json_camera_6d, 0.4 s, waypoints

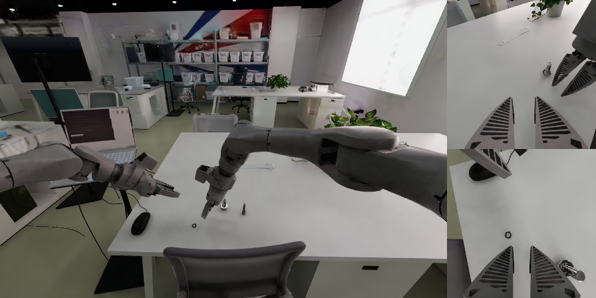R -69 260 742, -32 77 55, 39 -42 82, 33. L -206 174 741, 54 41 74, 66 34 -67, 43. Base. Camera 630, 0 -89 -45
{"right": {"position": [-0.069, 0.260, 0.742], "rotation": [-0.863, -0.477, 0.166, 0.390, -0.421, 0.819], "gripper": 0.033}, "left": {"position": [-0.206, 0.174, 0.741], "rotation": [0.530, -0.844, 0.086, 0.656, 0.344, -0.672], "gripper": 0.043}, "base": [0.000, 0.000, 0.000]}

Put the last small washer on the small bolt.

{"right": {"position": [-0.116, 0.285, 0.742], "rotation": [-0.878, -0.461, 0.124, 0.348, -0.439, 0.828], "gripper": 0.023}, "left": {"position": [-0.206, 0.174, 0.741], "rotation": [0.529, -0.844, 0.085, 0.656, 0.344, -0.672], "gripper": 0.044}, "base": [0.000, 0.000, 0.000]}
